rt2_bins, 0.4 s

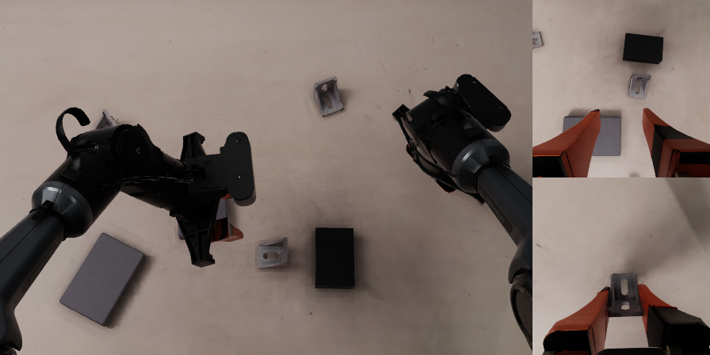R 409 -244 54, 15 -27 -95, -79 -61 5, 35. L 327 49 101, 2 -47 -88, -99 -10 3, 52. Camera 60 5 899, 37 0 -93, -1 -100 0

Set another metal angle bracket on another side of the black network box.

0 120 148 133 129 129 161 255 149 161 131 136 134 151 121
